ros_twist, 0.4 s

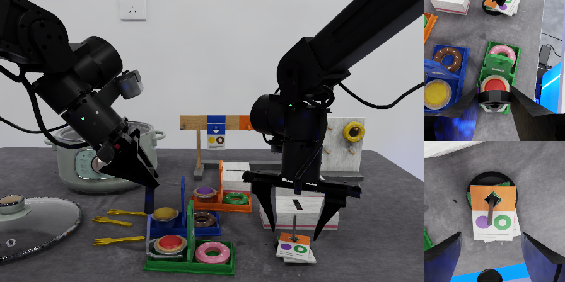R 222 -132 51, -5 3 -100, -30 -95 -2, 59. L 210 89 140, 12 -62 -77, -98 -20 0, 30. Camera -224 -15 309, 97 3 -25, 3 -100 0

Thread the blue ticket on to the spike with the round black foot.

right_twist: {linear: {x: 0.096, y: 0.033, z: 0.102}, angular: {x: -0.14, y: -0.52, z: 0.16}}
right_gripper: {position: 0.060}
left_twist: {linear: {x: -0.001, y: 0.000, z: -0.001}, angular: {x: 0.00, y: 0.01, z: 0.01}}
left_gripper: {position: 0.000}
